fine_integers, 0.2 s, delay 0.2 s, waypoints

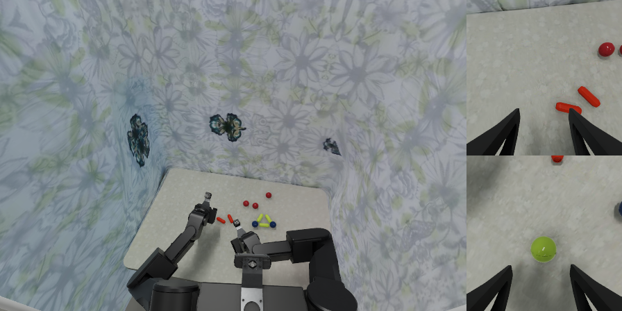R 336 16 59, 32 18 -93, 48 -88 0, 60. L 476 176 121, 68 -19 -71, -27 -96 0, 51. Camera -121 46 1162, 68 2 -73, 3 -100 1
33649,1623,5851,-29020,-7469,-5518,6015,47596,17603,12053,27858,-3925,11512,5141

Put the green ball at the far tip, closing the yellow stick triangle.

33868,1703,5847,-28983,-7384,-5733,6094,47617,17568,12073,27796,-4033,11477,5121
